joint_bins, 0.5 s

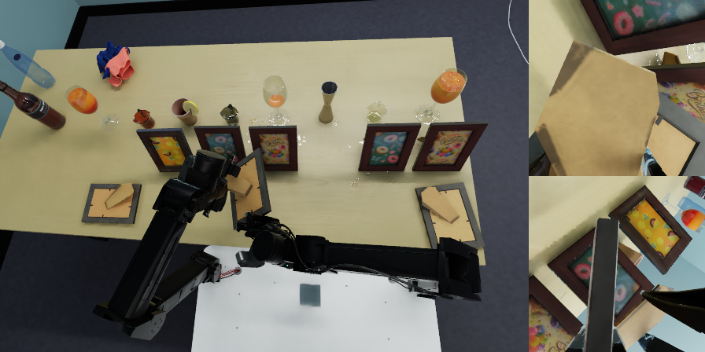R joints 84 98 69 -6 31 -97, 145 159 175, 58 65 -49, -2 62 78, 13. L joints -22 62 68 -69 -4 -83, 231 218 195, 44 -10 -89, 78 -45 44, 55. Camera -14 11 943, 33 14 -93, 5 -99 -13

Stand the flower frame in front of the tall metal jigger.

128 129 128 128 128 128 0 128 128 128 128 131 128 58
